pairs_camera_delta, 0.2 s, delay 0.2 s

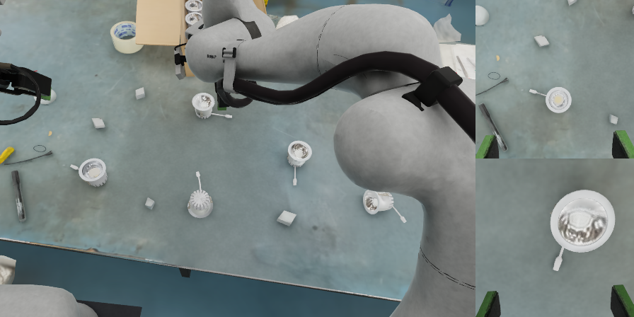R -50 -172 938, -8 47 88, -16 -87 46, 86. L -359 -111 566, -2 4 100, 100 9 2, 85. Camera 848, 7 -49 -87

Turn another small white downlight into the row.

R: position x=-30 y=-12 z=+12 rotation rx=-0.7 ry=-2.7 rz=-6.7 grip=-1
